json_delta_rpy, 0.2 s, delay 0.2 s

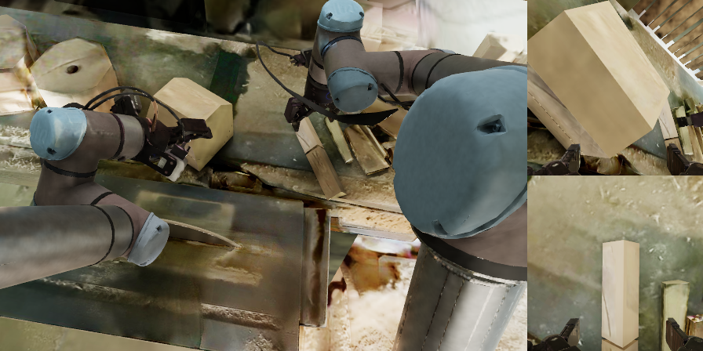R 622 -213 40, 0 0 -100, 23 -97 0, 87. L 542 66 102, 40 -58 -71, -1 -78 63, 88. Camera 77 -4 760, 49 -9 -87, -10 -99 5

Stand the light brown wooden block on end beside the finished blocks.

{"left": {"position": {"x": -0.2, "y": -0.6, "z": -1.5}}}
